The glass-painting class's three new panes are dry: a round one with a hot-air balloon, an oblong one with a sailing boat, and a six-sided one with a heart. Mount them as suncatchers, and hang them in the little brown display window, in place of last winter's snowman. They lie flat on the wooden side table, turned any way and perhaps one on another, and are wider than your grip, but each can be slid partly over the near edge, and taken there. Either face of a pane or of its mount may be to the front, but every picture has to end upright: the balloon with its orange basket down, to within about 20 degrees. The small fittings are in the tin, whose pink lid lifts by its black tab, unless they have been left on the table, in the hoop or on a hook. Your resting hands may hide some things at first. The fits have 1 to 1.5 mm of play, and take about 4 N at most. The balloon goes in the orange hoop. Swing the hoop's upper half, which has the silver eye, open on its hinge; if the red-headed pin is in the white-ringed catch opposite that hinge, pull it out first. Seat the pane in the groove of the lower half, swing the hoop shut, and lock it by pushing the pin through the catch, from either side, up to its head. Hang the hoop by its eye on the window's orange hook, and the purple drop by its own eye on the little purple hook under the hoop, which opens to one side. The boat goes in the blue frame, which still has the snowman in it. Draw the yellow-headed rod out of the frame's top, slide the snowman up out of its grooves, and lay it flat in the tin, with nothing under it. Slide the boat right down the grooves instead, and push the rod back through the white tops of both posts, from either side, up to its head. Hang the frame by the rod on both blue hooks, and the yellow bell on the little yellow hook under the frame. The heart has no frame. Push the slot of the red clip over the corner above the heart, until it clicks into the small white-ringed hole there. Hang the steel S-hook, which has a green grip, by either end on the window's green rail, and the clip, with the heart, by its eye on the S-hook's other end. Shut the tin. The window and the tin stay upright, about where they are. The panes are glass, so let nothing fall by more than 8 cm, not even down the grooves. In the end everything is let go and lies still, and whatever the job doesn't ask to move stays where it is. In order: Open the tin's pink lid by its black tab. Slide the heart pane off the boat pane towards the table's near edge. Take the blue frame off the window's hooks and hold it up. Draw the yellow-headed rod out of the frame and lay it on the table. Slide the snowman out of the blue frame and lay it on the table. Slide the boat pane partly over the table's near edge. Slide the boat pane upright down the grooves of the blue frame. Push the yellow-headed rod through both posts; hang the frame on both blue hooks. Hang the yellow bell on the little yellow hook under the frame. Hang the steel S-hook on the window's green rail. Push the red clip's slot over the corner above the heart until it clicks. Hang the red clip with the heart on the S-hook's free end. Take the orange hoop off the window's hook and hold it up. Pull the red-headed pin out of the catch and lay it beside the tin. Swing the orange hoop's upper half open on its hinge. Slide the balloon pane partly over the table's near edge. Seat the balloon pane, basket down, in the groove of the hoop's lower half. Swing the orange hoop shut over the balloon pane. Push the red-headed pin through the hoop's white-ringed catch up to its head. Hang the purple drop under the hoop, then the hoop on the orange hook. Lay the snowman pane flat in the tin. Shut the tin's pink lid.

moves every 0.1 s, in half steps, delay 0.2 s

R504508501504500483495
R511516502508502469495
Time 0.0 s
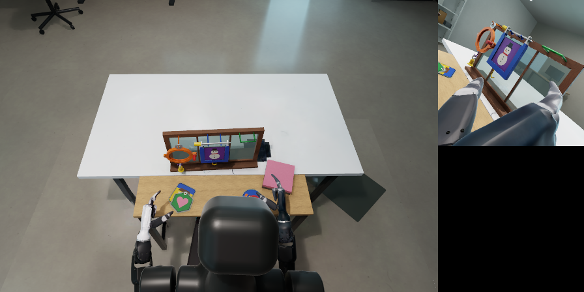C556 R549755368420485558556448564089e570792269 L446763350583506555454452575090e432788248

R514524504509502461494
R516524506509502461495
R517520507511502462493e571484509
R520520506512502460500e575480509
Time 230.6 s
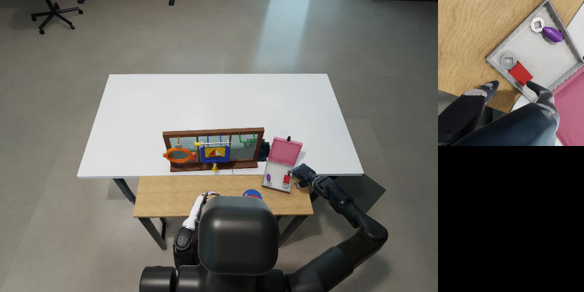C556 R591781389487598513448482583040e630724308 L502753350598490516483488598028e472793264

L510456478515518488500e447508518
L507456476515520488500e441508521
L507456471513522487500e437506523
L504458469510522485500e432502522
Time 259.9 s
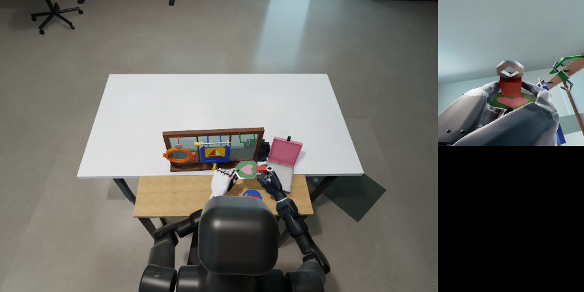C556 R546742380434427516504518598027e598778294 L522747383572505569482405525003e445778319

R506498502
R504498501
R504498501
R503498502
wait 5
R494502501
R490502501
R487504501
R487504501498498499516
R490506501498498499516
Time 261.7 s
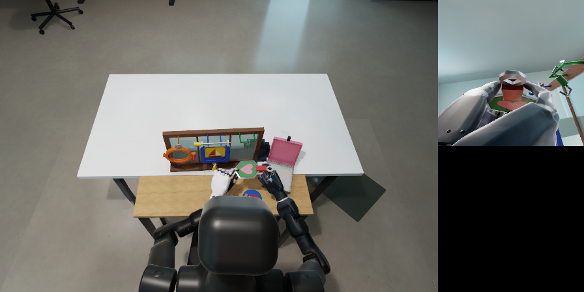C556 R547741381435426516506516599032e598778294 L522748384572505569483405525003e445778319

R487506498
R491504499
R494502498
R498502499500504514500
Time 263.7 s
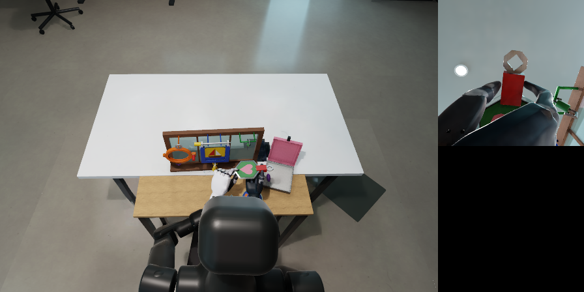C556 R546741381509402520509521597032e548788289 L522747383572505569483405525003e445778319

R504502498
hold
hold
hold
hold
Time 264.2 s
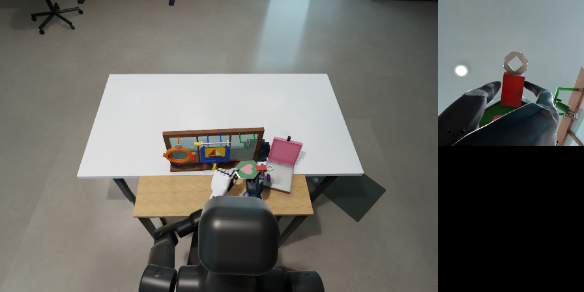C556 R546741381510402520509521597032e548788289 L522747383572505569483405525003e445778319

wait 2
R501500503500500500496
R499500504
R499500504500500500468
R499498502500500500468
R500498500500500500478
R500498500500500500478
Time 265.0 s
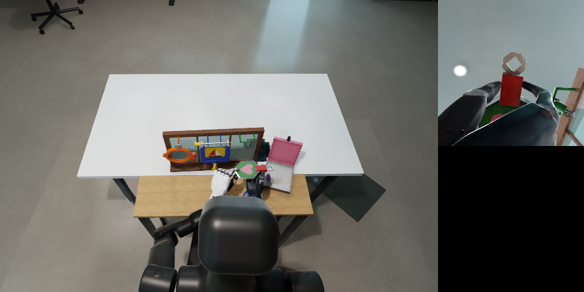C556 R546742381510403520510521597028e548788289 L522747383572505569483405525003e445778319

R499498502500500500478
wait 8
L500500500500500500522
L500500500500500500522
L500500500500500500513
L499500502500500500505
hold
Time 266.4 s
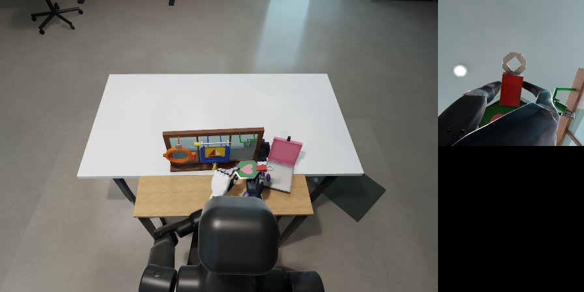C556 R546742381510403520510521597028e548788289 L522747383572505569482405525015e445778319

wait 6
L484500485
L468498469
L445506464494502498505
L429516470489502495505
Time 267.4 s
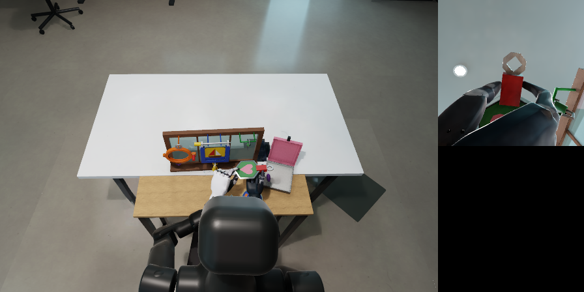C556 R546742381510403520510521597028e548788289 L521746380573504569482404524016e442779316

L425520472489502495500e449528428
R503500502497506493490 L426528485484504492505e460528426
R506498506494510484490e494500498 L420536497478506486505
R507496507492512480490e496500499 L420538505476506486500
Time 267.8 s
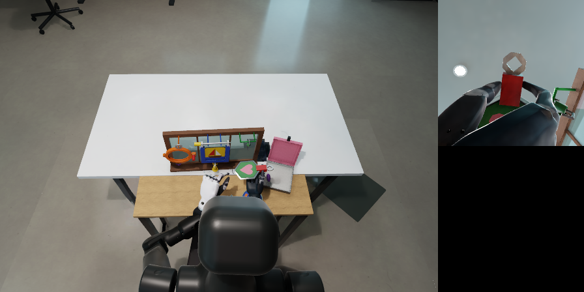C556 R546742382509403521511522597028e548788289 L508748375575505566479407531018e433782308

R503494502495508489490 L447524503486502493500
R499494502495506489490 L451522501486504493505e477506463
R503496507493510486490 L441524502482508488505e472502460
R507494507492514480490 L425532505478506486505
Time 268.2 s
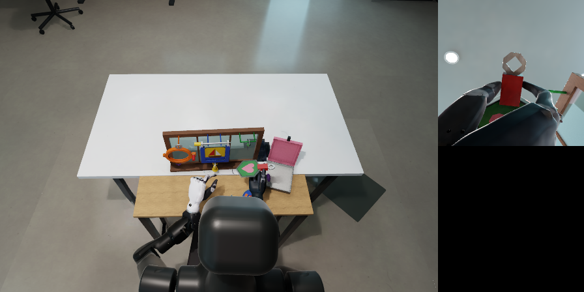C556 R547741383500403526521525595028e548788289 L497753376578507562474414543020e426783299

R508496503496510488490 L448526502487502494500
R509492501496508488490 L452524504486504493505
R507492504492512483490 L442524505480508487500
R510492507492514480490e502500501 L430528509479508488500
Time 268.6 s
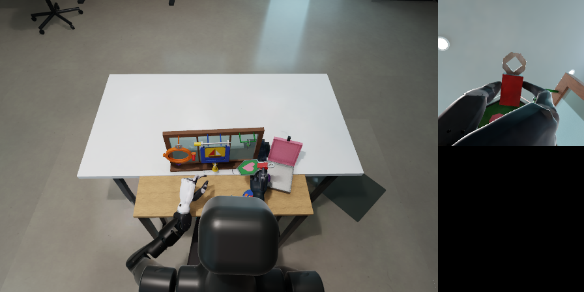C556 R548741385493405531530528591028e549788289 L487757376581507558468422554022e420782294

R509494508493514478490 L425528512478508490500
R507494507490514479490 L425526515477508487500
R501492506493510481490 L433520513481506490500
R506490506493512481490 L436520517479508488505e453466498
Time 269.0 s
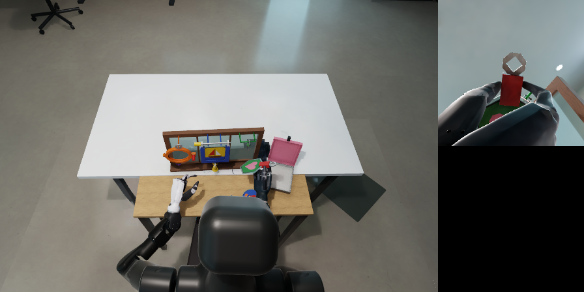C556 R549741386483410540544529585028e549788289 L473761378586506551464435567023e412779291

R505494511489516476490 L433518521476510486505e453462502
R503492507493512481490 L442516519479508491500
R500492507493512481490 L447508522481508490505
R499496509491516475490 L440504532477510485505
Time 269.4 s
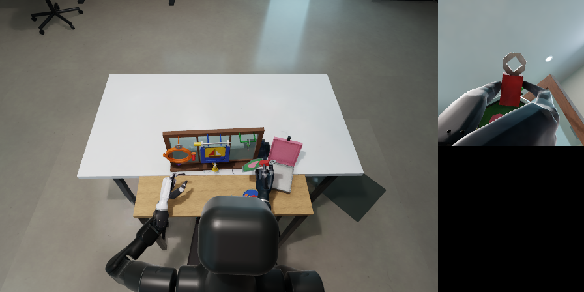C556 R550741388475415547555528579028e550788290 L461766381589506546463451579025e404773290

R498496506493512481490 L451500527483508489500
R497496508493512481490 L450494532485508490500
R493500510489514476490 L446494538477510485500e490482515
R496496507492510483490e522500510 L457496532483506489500e499496509
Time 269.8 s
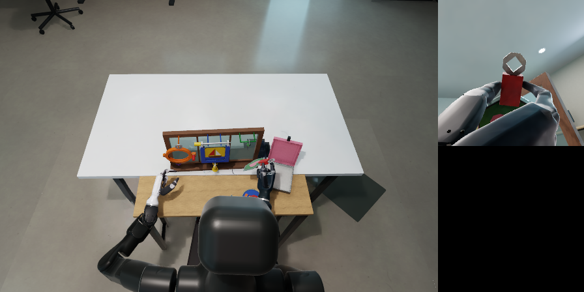C556 R549741390468423555566524571028e551788291 L452767386592502539464468588027e400768292

R493498507493512481490e524500511 L453492534484506487500
R495502511492518473490 L449496541476510482500
R501500510493514481490 L458496535482506491500
R489504509492510483490 L456490538484506492500e500488526
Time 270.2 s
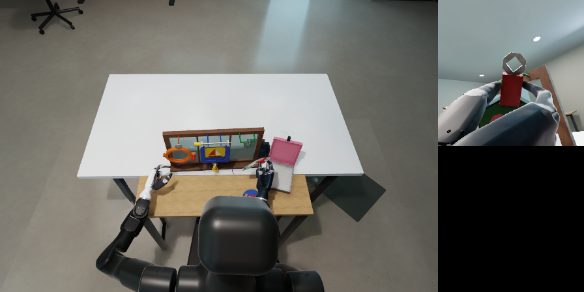C556 R547742392464432564576518562028e553788292 L443767392595496532468487594027e399766295

R482508509489514476490e513496513 L450492543475510483500e504486534
R487506508492512483490e517496514 L457492536481506485500
R488504511492514480490 L481488518496502495500
R490510515489520473490 L498492506
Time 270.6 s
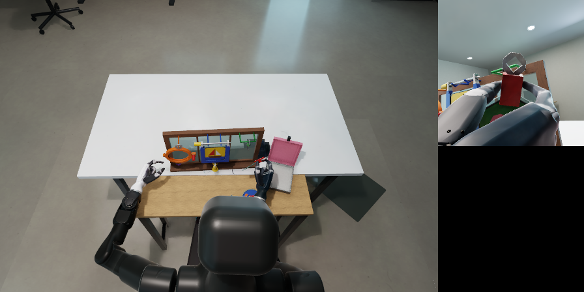C556 R543744393460441571582512556028e553787294 L434766399596493529472502596027e398763299

R471512514486518471490
R468514515486518471490
R470510513488518475490e493490522
R473508511492514480490e493490522 Le508510498
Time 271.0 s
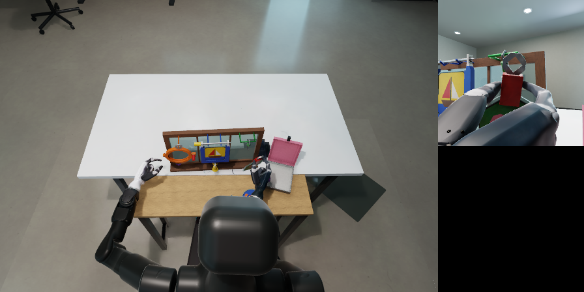C556 R540747396461457581591498542028e553786297 L434766399596493528472502596027e398762301

R482504512493512481490 Le509512497
R494502508495508489490
R489500505496506492490 L501504498
R488502504497508491490
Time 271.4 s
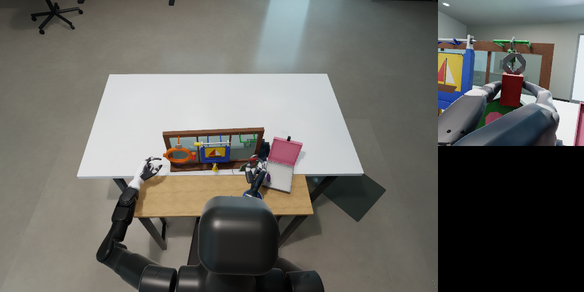C556 R537749398463466587593490535028e551785299 L434764400596492528472501596027e399763301

R484504506495508489490
R483504508493508488490
R486502507495508489490
R491498503499504494490
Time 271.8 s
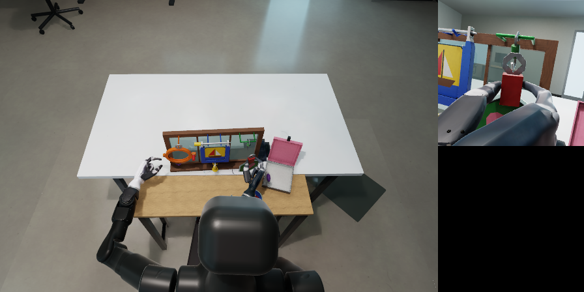C556 R535751399466472590594484530028e549784300 L434764400596493528472501596027e399763301

R494496501e488498497
Re491500496
hold
R497502498
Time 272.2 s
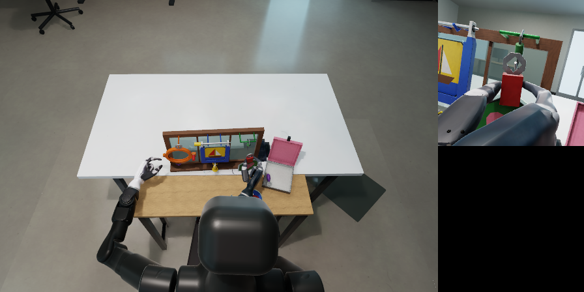C556 R534750399468474591594482528028e547784301 L434764400596493528472501596027e399763301

R498502499
hold
hold
hold
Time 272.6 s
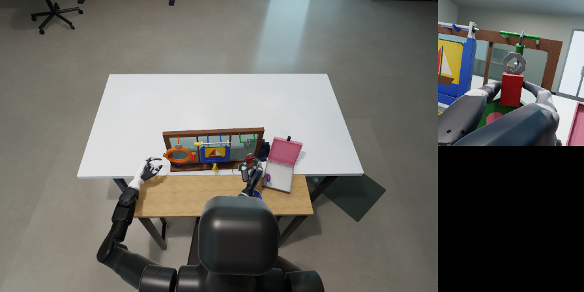C556 R534750399467473591594482528028e547784301 L434764400596493528472502596027e399763301

hold
hold
hold
hold
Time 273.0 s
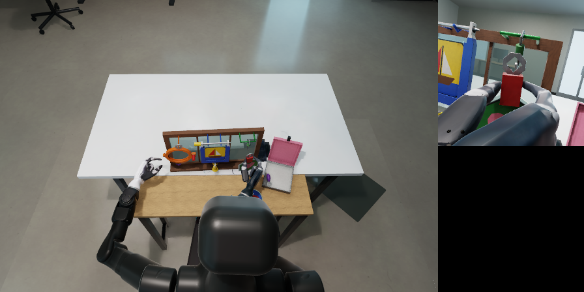C556 R533750399467473591594482529028e547784301 L434764400596493528472502596027e399763301

hold
hold
hold
hold
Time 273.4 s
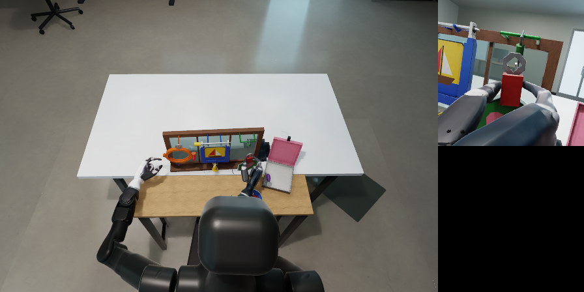C556 R533750399467473591594482529028e547784301 L434764400596493528472502596027e399763301

hold
hold
hold
hold
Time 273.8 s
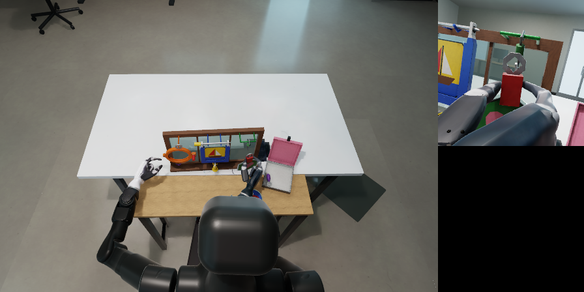C556 R533750399467473591594482529028e547784301 L434764400596493528472502596027e399763301

hold
hold
hold
hold
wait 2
